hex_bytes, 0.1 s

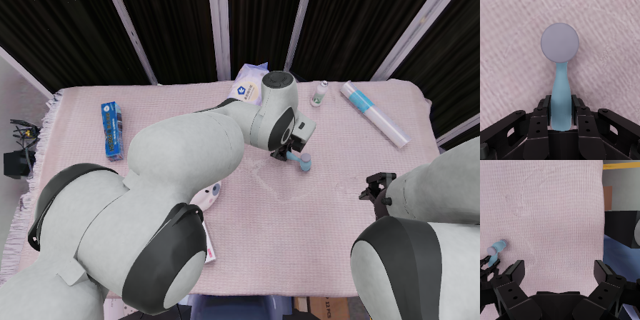R 242 515 79, 0 100 2, -6 2 -100, 85. L 145 793 342, 20 97 -13, -55 0 -84, 24. Camera 820, -1 93 37, 100 1 0

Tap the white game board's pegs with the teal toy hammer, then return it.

8008008008008008000018388047107FB7F17FBFFE
